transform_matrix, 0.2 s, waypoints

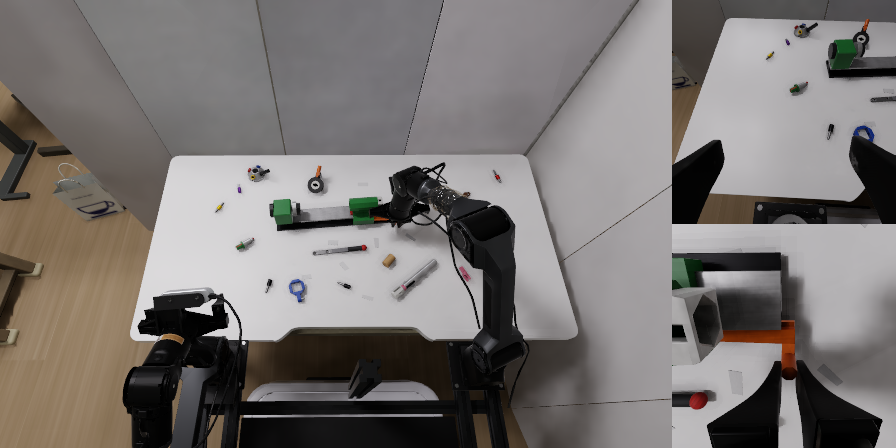R 377 -142 42, 0 0 -100, 9 -100 0, 11. L 89 320 245, 77 4 -64, 7 -100 2, 100. Camera -126 32 1012, 46 0 -89, 0 -100 0
right matrix: 0.996 0.087 -0.002 0.377 0.087 -0.996 0.003 -0.142 -0.002 -0.003 -1.000 0.042; gripper: 0.011
left matrix: 0.634 0.070 0.770 0.089 0.058 -0.997 0.043 0.320 0.771 0.018 -0.636 0.245; gripper: 0.100

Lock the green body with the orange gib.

right matrix: 0.996 0.084 0.006 0.377 0.084 -0.996 0.000 -0.138 0.005 0.001 -1.000 0.042; gripper: 0.009
